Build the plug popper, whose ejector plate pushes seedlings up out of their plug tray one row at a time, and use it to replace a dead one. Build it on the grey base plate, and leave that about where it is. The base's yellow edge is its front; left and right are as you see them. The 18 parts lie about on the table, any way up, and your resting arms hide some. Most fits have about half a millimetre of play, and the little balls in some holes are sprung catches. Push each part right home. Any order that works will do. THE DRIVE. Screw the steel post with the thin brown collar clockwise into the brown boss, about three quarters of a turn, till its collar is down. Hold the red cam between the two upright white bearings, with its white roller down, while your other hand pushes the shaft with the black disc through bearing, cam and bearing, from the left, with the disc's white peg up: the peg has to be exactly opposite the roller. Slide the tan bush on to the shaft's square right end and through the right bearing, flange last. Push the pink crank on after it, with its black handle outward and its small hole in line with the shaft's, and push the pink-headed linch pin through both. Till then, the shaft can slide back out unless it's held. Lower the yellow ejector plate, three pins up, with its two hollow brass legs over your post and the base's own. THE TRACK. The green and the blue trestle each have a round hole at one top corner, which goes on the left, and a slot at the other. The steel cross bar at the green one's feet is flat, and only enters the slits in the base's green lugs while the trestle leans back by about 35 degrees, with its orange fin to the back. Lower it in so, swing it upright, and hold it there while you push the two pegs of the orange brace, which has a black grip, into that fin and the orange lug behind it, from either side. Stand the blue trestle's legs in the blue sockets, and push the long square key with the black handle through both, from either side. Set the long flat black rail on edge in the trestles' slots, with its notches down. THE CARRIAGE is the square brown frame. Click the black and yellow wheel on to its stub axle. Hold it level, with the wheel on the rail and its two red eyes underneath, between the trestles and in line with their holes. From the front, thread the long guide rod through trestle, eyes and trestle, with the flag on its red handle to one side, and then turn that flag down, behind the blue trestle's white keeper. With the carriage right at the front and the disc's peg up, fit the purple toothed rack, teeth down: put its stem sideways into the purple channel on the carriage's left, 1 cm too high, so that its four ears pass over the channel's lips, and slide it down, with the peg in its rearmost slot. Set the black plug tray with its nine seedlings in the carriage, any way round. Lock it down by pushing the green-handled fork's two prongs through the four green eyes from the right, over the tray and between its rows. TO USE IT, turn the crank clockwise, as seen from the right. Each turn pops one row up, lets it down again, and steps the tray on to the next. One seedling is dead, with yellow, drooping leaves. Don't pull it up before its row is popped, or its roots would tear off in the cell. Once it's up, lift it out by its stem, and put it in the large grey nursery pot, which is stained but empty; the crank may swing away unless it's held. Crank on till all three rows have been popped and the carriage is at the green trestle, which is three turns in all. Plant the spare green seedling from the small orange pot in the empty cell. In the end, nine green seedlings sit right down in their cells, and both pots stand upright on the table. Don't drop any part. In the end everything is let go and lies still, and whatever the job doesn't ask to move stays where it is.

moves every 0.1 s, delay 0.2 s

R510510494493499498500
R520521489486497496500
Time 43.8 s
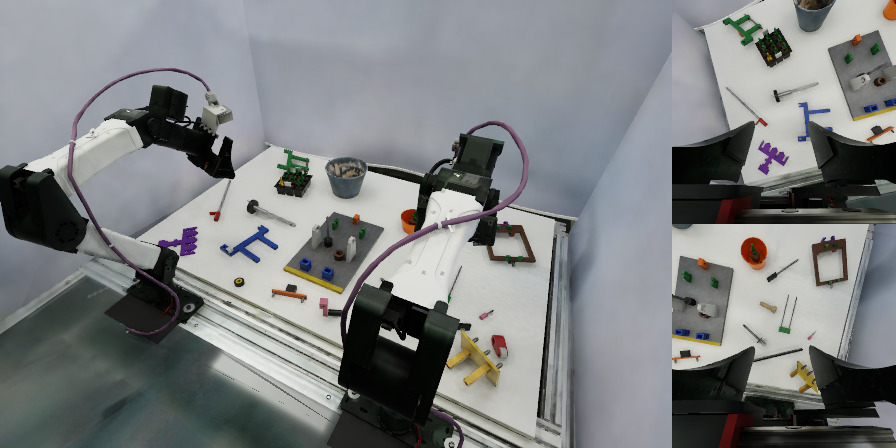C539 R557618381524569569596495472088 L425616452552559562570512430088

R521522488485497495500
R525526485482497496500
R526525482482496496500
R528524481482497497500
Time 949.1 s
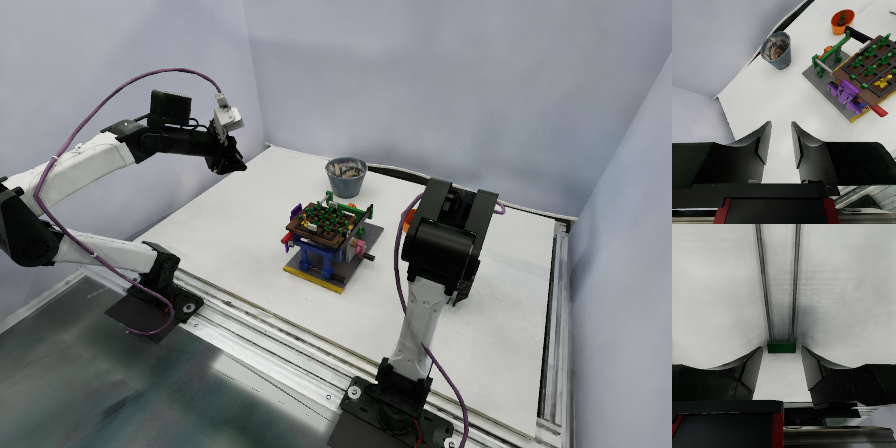C539 R563672386512597522586501449053 L442607443573541554543535416033

R500500500500500500460
R500500500500500500460
hold
hold
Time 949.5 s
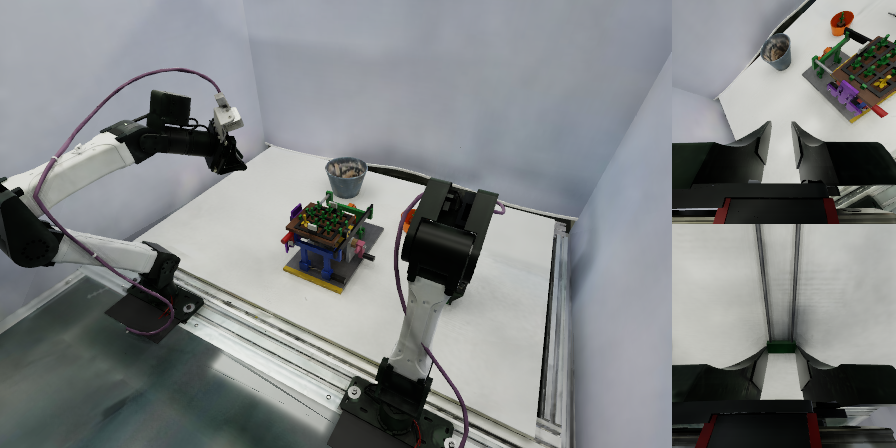C539 R563672386512597522586501449044 L442607443574540554542535416033

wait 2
R497486499499494501490 L505501505498495494510
R494471497497489501490 L511502509497490487511
R491465498497482501490 L517508510495486480508
R490461501498477501490 L521510509493484476500
R487461504500473500490 L523511505492483473500
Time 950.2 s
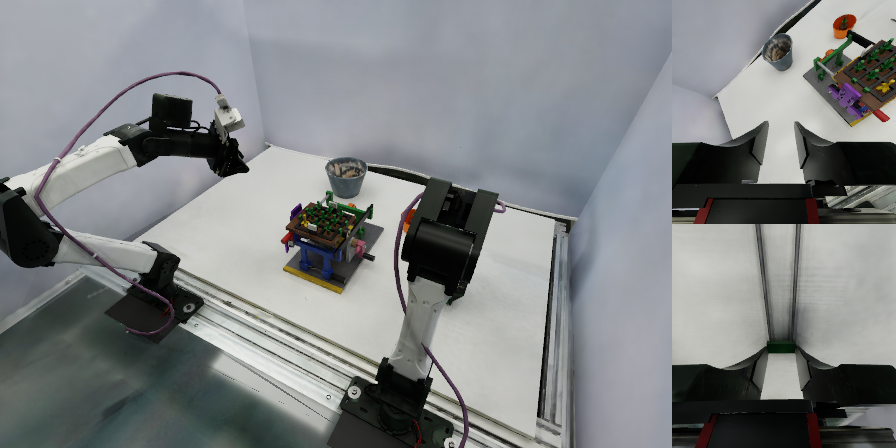C539 R563671384510597520588501453044 L443609444573538556547531417043

R485464505499471501490 L523509504491483471500
R485465504499470501490 L521509500491483469500
R486465505500470501490 L519509498490484468500
R487467503500473501490 L515512493490487472500
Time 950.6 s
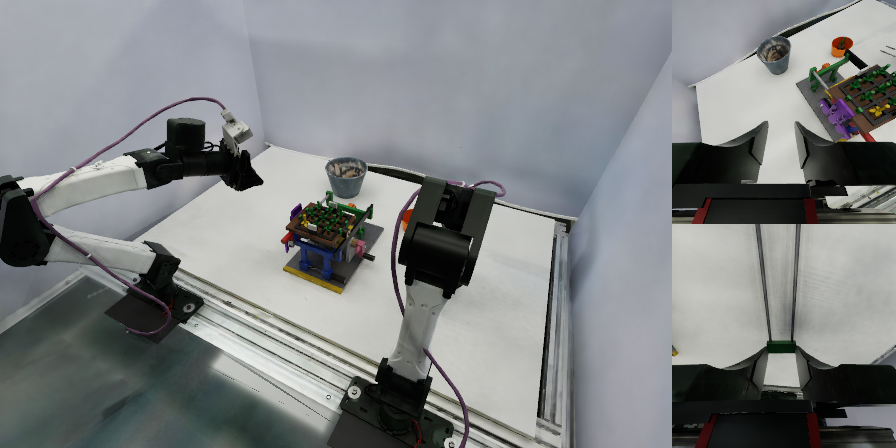C539 R560663385505598519596500474044 L450619443573531561560513421044

R488469503501476501490 L513514490490489476500
R488470503501478501490 L511518488491492480500
R490474503502483501490 L509513490493493484500
R489471503503480501490 L506504496496495488500
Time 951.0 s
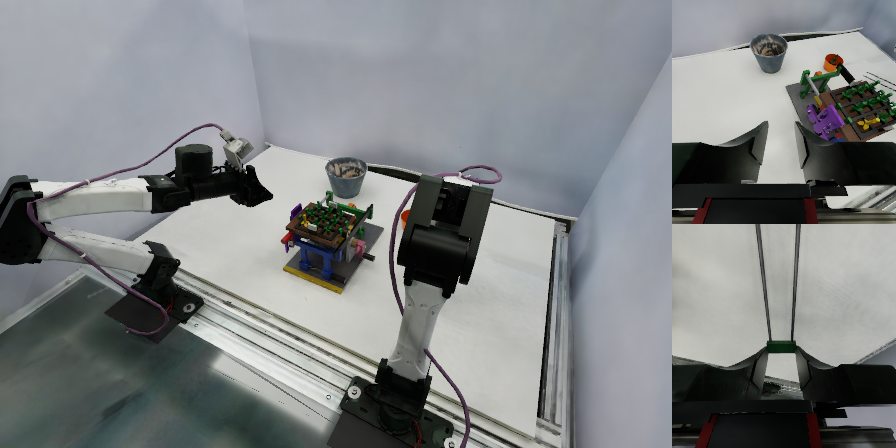C539 R557658386499598517600501497044 L454628439573524564567491426044

R487468503503477501490 L505493500499497491500
R485463504503473501490 L504489502500497493500
R482461505504470501490 L502493501500498496500
R481462503504470502490 L501496501499498497500
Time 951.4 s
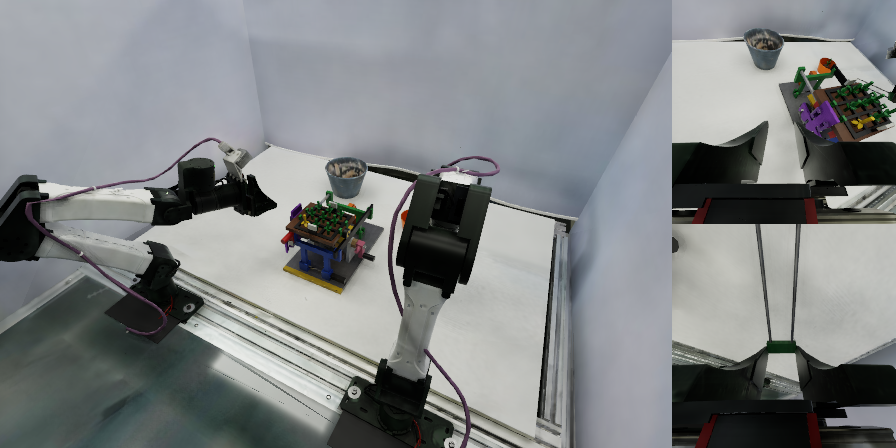C539 R556653386495599516599502515044 L456632437574520564567482428044

R480463500503469502490 L501498501
R480464499503469502490 L501498501
R480465499504469503490 L501498500
R479467498504469503490
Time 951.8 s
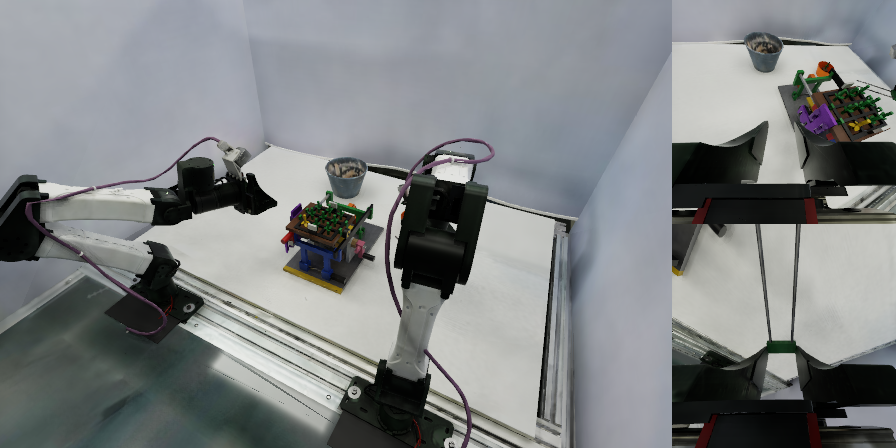C539 R552646387491598516591502540044 L456631437574519564567481428044

R479467498504470503490
R478469498505469503490
R477471498506469503490
R477474497506472503490
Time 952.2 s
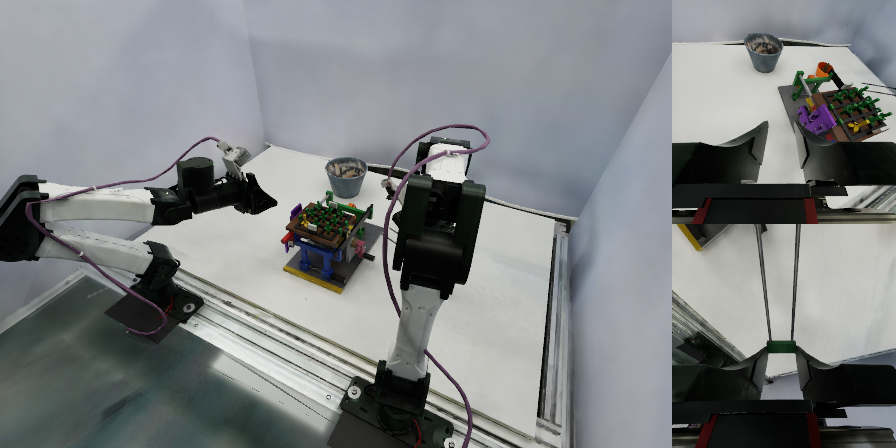C539 R548640388485598514577502564044 L456631437574519564567480429044

R477476497506474503490
R476480499505480503490
R476483500504485504490
R478486503504490503490
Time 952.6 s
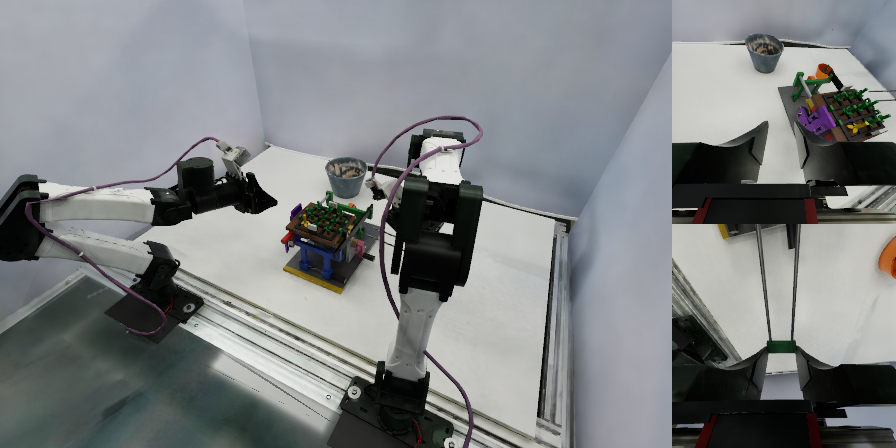C539 R544636388481597512559501581044 L456630437574518565568479429044

R481487504504493503490
R484488506504496502490
R485489507503497502490
R487489507503498502490
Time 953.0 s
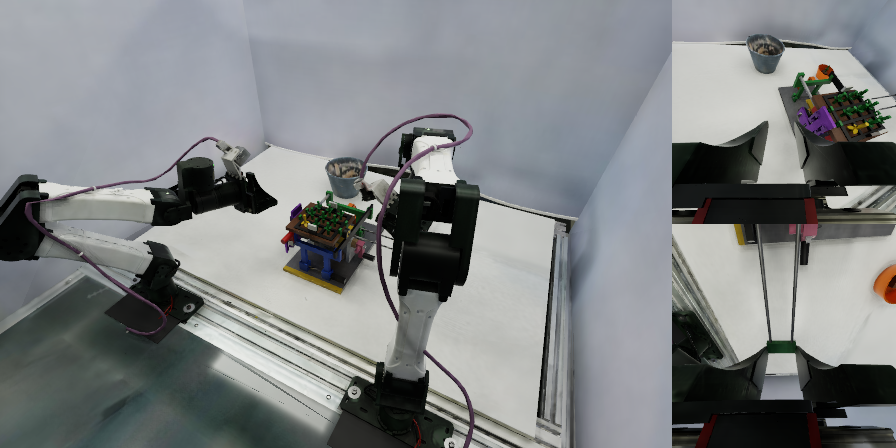C539 R539636389479597511551501586044 L456630437573518566568479430044

R490492504502498503490
R493495500501499503490
R494496499500500503490
R494496499500500503490
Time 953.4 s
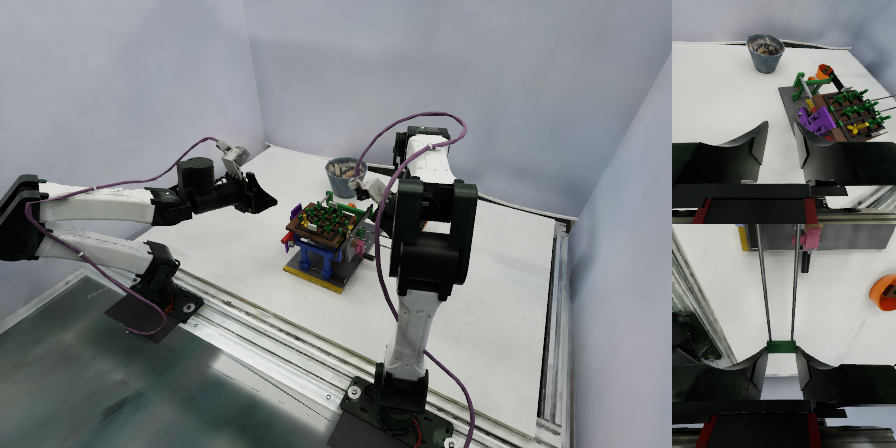C539 R537635390479597511548500588044 L456630437573518566568479430044

R494496499500500503490
R494496499500500503490
R494496499500500503490
R494496499
R495496500
R497497500
R498497500
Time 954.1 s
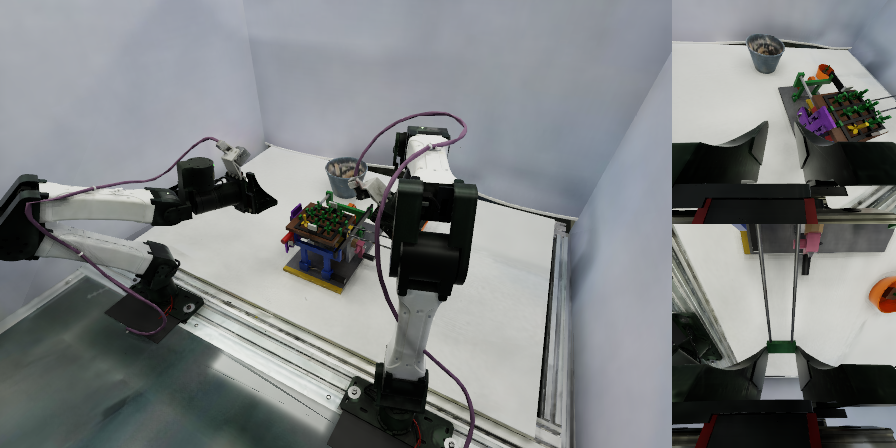C539 R536635390477597511548501588044 L456630437573518566568479430044

R498497500
R498497500
R498497500
R498497500
R499497500
R499498500
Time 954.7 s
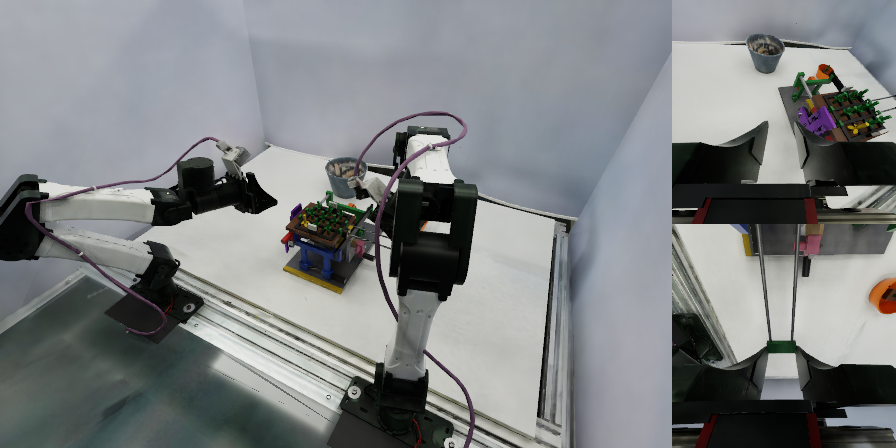C539 R536635390477597511548501588044 L456630437573518566568479430044

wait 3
R498499501
R496499502
R495499503
R495500503500499501490
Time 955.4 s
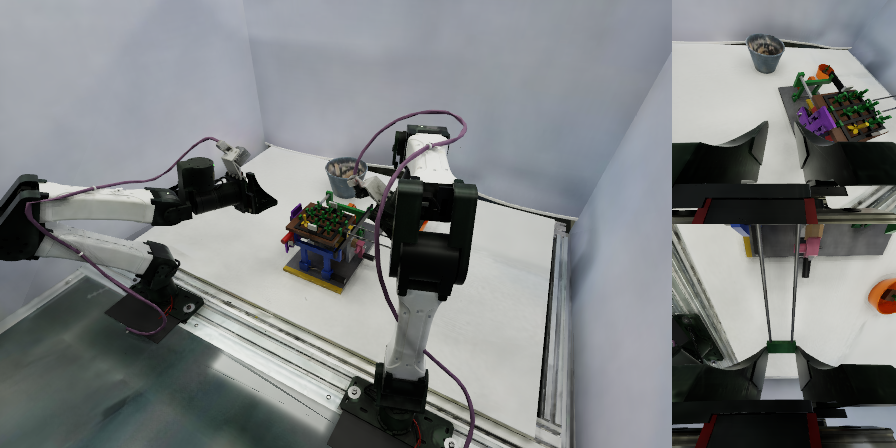C539 R535634390476596512548501588044 L456630437573518566568479430044

R498501502
R499502501
R500502501
R500502501
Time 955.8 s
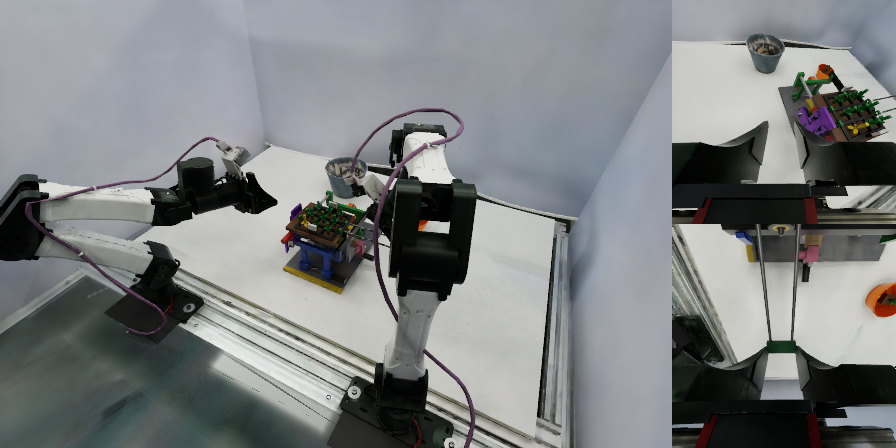C539 R534634391476596512547501588044 L456630437573518566568479430044

R501502501
R501502501
R501502501
R501503501
R501503501
R501502501
R501502501
R501502501
R501503501
R501503501
R501502501
R501502501
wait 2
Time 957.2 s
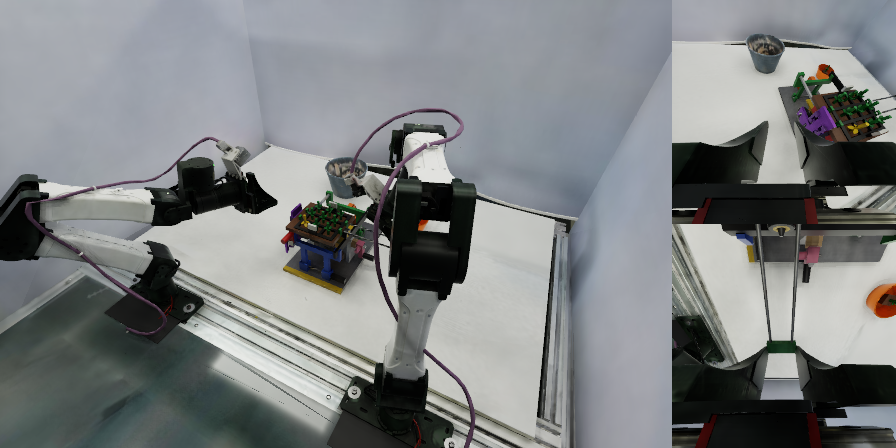C539 R534634391475596512547501588044 L456630437573518566568479430044

hold
hold
hold
hold
hold
hold
hold
R501500500
R502501500
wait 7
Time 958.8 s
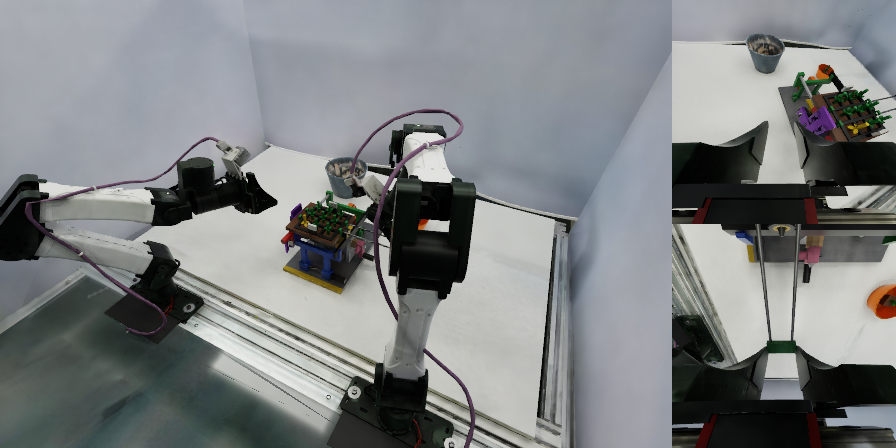C539 R534634391475596511547502588044 L456630437573518566568479430044

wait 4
R498500499
R496500500
R496501500
R496501500
R497500500
R497501500
R497501500
R497501500
R497501500
R498501500
R498501500
R498500500
R498500500
R498500500
R498500500
R498501500
R498501500
R498500500
R498500500
hold
R498501500
R497500501
R497500502
R499500501
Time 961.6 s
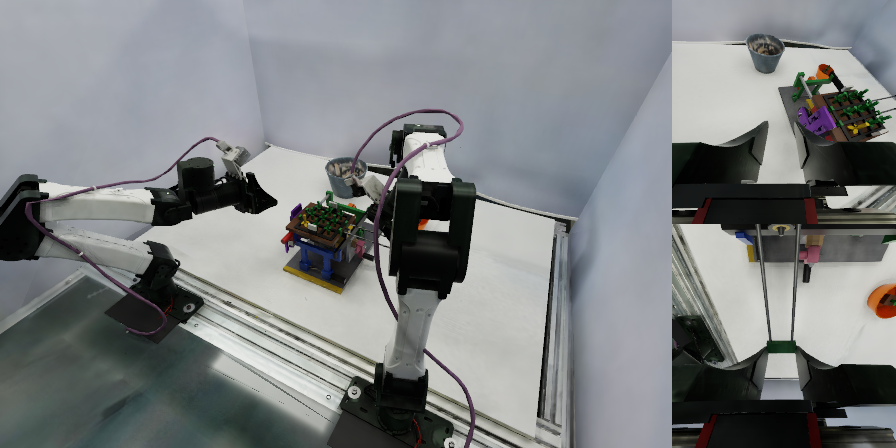C539 R534634391475596511547502588044 L456630437573518566568479430044

R501500500
hold
hold
hold
hold
hold
hold
hold
hold
hold
hold
R500500501
R498500501
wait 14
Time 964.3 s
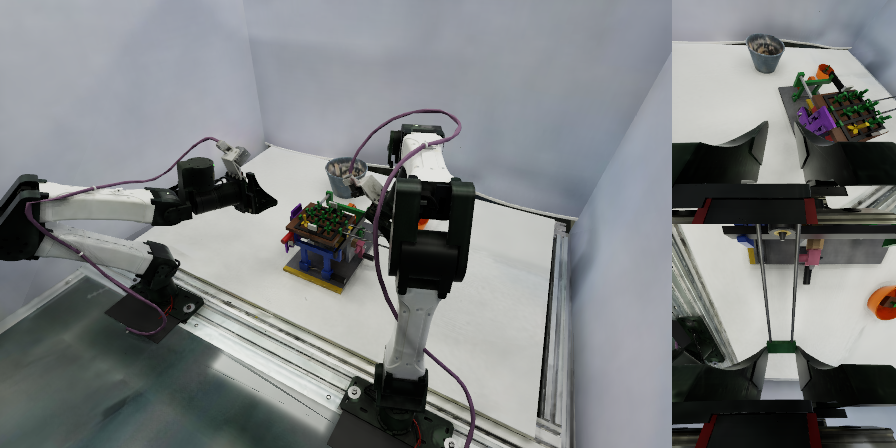C539 R533635391475596511547502588044 L456630437573518566568479430044

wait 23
R500500501
R499500501
R498500501
R497500502
R498500502
R499500502
hold
hold
hold
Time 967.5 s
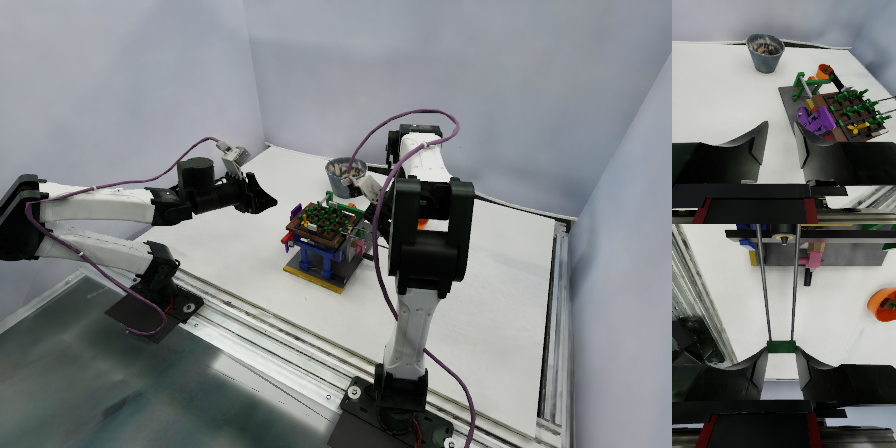C539 R532635391475596511547502588044 L456630437573518566568479430044

hold
hold
hold
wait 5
R500498501
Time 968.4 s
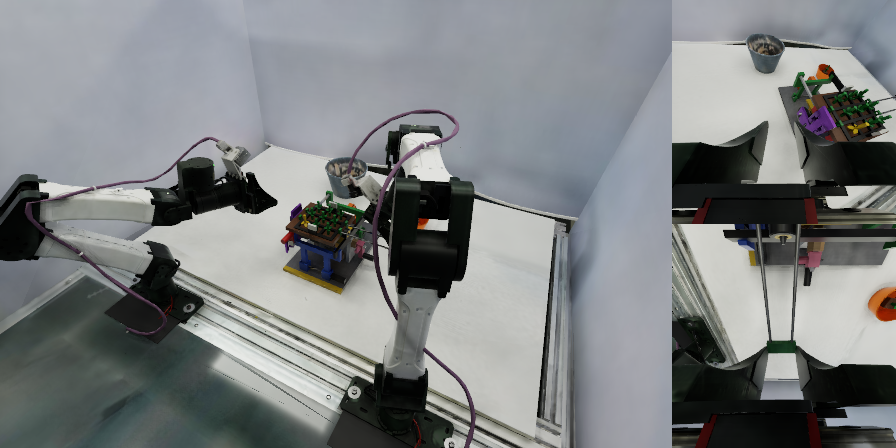C539 R532635391475596510547503588044 L456630437573518566568479430044

R500498501
R500498501
R500498501
R500498501
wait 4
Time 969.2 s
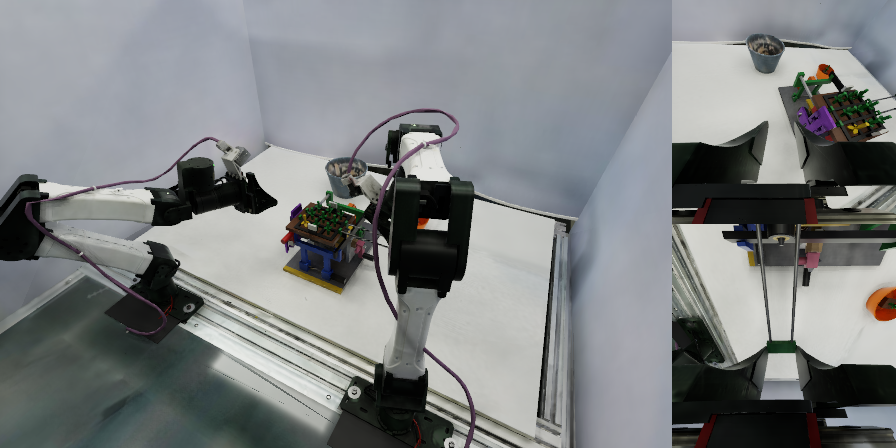C539 R532634392475596511547502588044 L456630437573518566568479430044

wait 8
R498500500
R497500501500501500490
R496500501
R495500502
R495500503
R495500503
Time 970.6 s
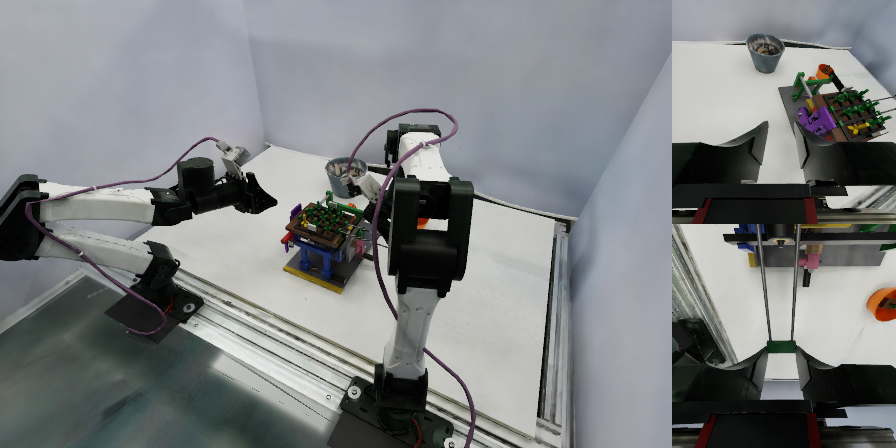C539 R531634392475596511548502588044 L456630437573518566568479430044

R497500503
R498500503
R498500502
R499500501
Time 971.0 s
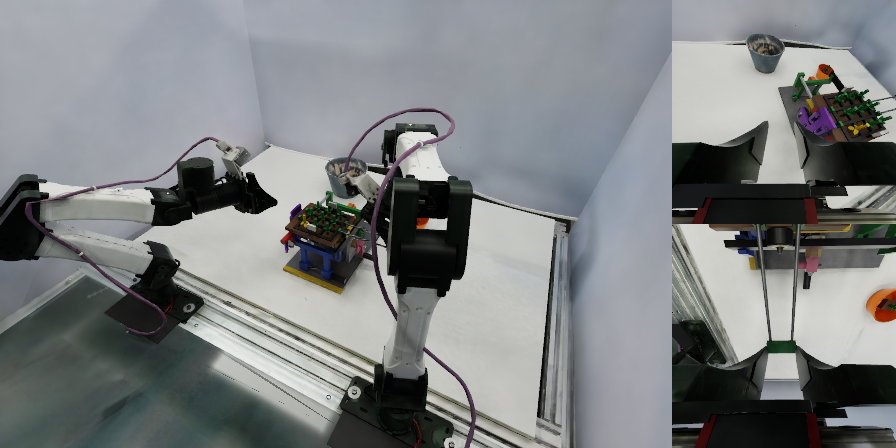C539 R531634392476596511548502588044 L456630437573518566568479430044

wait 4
R495500503
R491500506
R488500507
R487500508
R487500508
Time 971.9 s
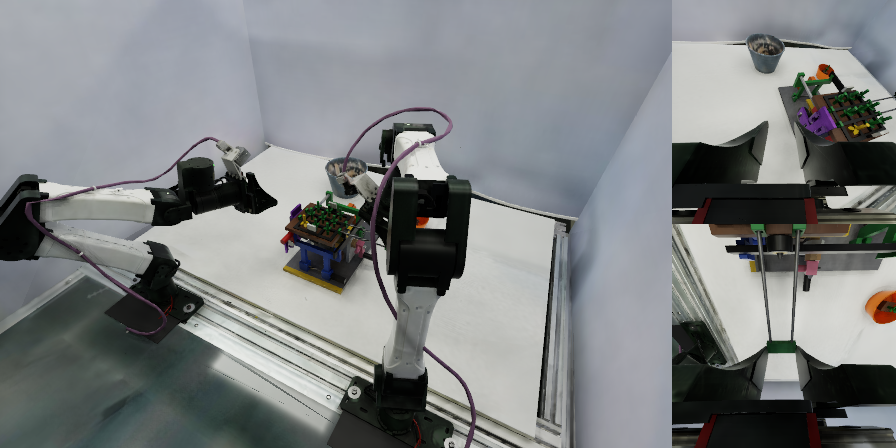C539 R529634393476596511548502588044 L456630437573518566568479430044

R487499507
R487499507
R487499507
R488499507
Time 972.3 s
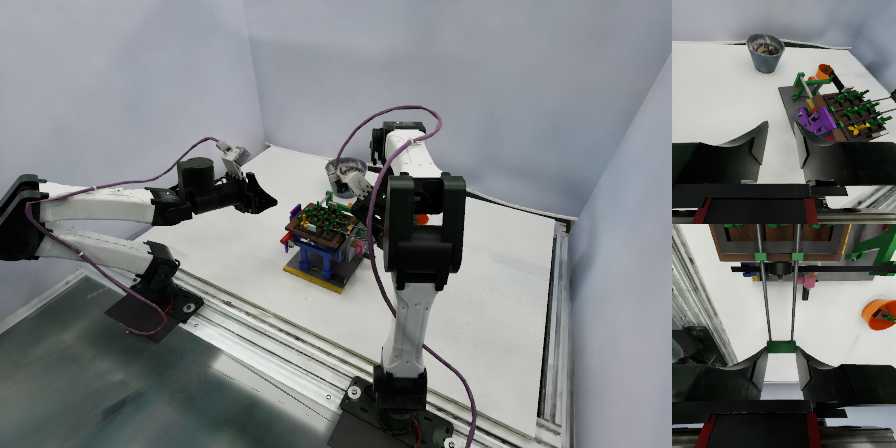C539 R525634395476596511547502588044 L456630437573518566568479430044

R487499508
R487499508
R487499508
R487499508
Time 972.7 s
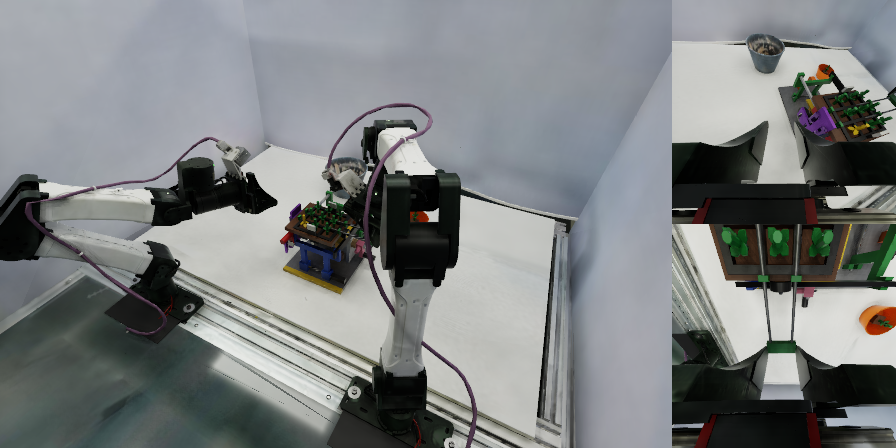C539 R521634397476596511547502588044 L456630437573518566568479430044

R487499508
R487499508
R487499508
R487499508
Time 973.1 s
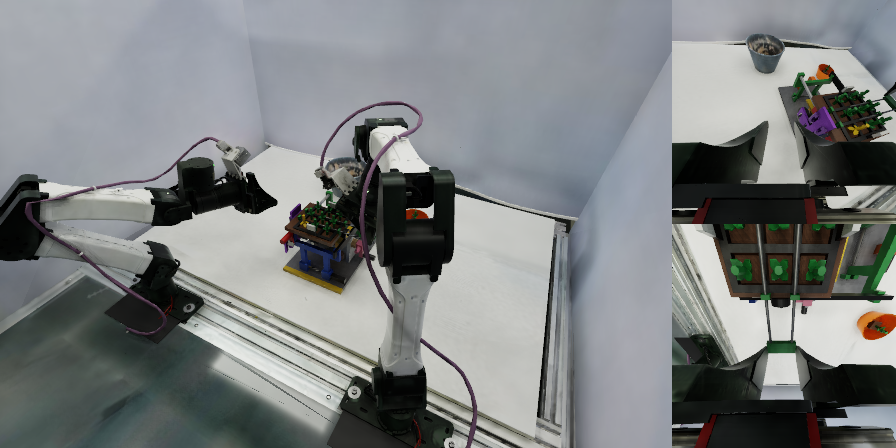C539 R517634399476597510547502588044 L456630437573518566568479430044

R486498508
R486498508
R486498508
R487498508
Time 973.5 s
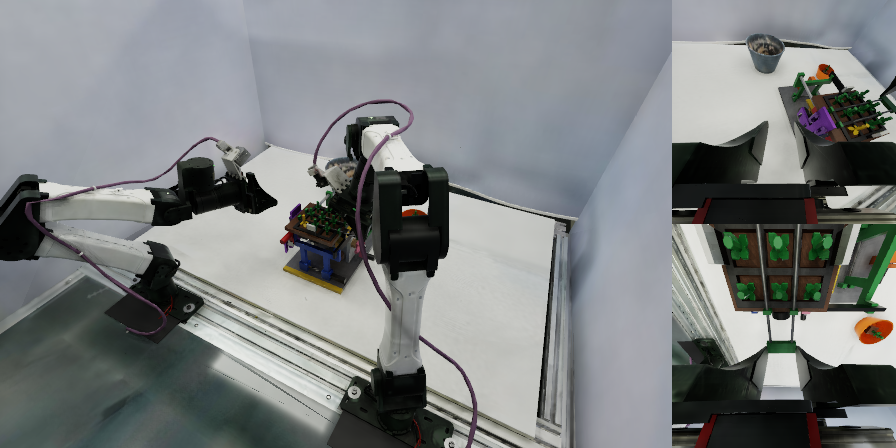C539 R514634401476597510547502588044 L456630437573518566568479430044

R489498507
R491498506
R493498504
R494498504
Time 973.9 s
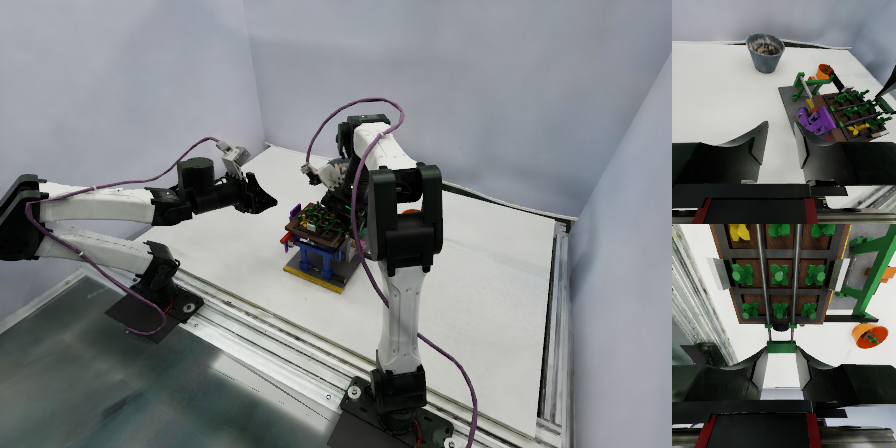C539 R510634404476597511547502588044 L456630437573518566568479430044

R494498504
R494498504
R494498504
R494498503
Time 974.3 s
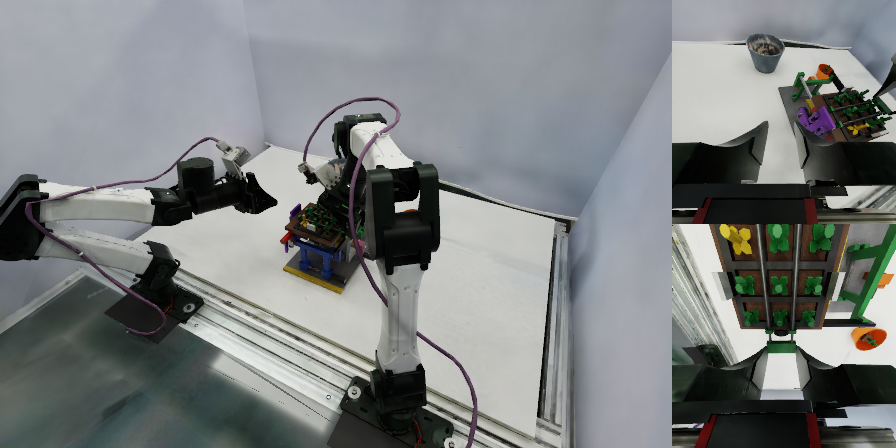C539 R508634405476597511548502588044 L456630437573518566568479430044

R494498503
R495498503
R495498504
R494498504
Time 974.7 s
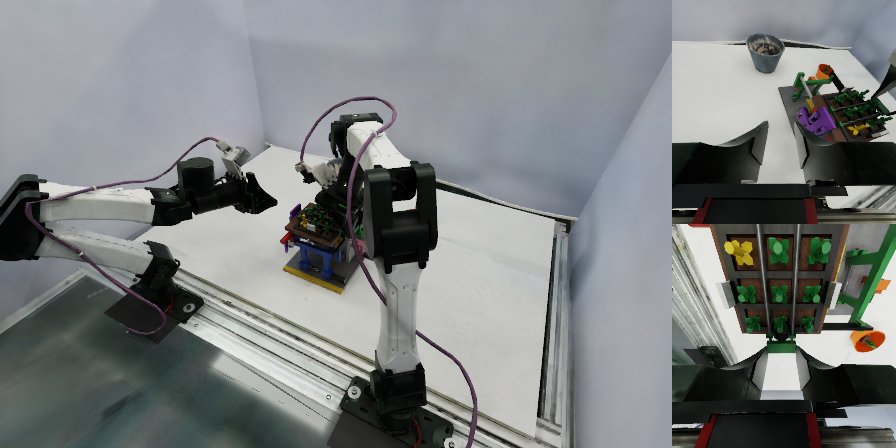C539 R507634405476596511548502588044 L456630437573518566568479430044

R494498504501500500490
R495498503
R497498502
R498498502
